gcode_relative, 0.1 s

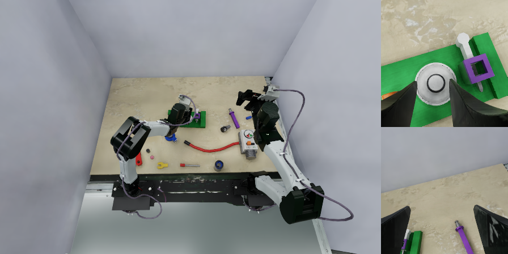R 365 -268 308, 100 -2 -1, -2 -96 -28, 88. L 415 34 59, 79 -34 -51, -40 -92 0, 44. Camera -163 8 966, 48 0 -88, -1 -100 -1

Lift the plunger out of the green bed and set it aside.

T2 G91 G1 X0.4 Y0.0 Z-2.2 A0.0 B0.2 C0.0 S43.4
